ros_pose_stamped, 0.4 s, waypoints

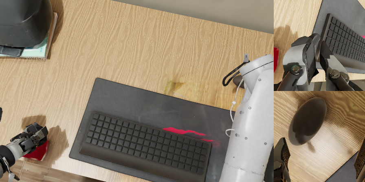R 546 -249 56, 29 -26 -92, -79 -61 -7, 90. L 267 315 112, 69 -35 -64, 27 -69 67, 0. Camera 223 44 873, 27 7 -96, 23 -97 0
right_pose: {position: {x: 0.5460, y: -0.2491, z: 0.0560}, orientation: {x: 0.877, y: -0.437, z: 0.191, w: 0.053}}
right_gripper: {position: 0.0902}
left_pose: {position: {x: 0.2669, y: 0.3148, z: 0.1123}, orientation: {x: 0.867, y: 0.260, z: 0.308, w: 0.292}}
left_gripper: {position: 0.0000}

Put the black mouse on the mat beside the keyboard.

right_pose: {position: {x: 0.5678, y: -0.2475, z: 0.0577}, orientation: {x: 0.871, y: -0.448, z: 0.186, w: 0.077}}
right_gripper: {position: 0.0911}
left_pose: {position: {x: 0.2672, y: 0.3153, z: 0.1126}, orientation: {x: 0.867, y: 0.260, z: 0.309, w: 0.291}}
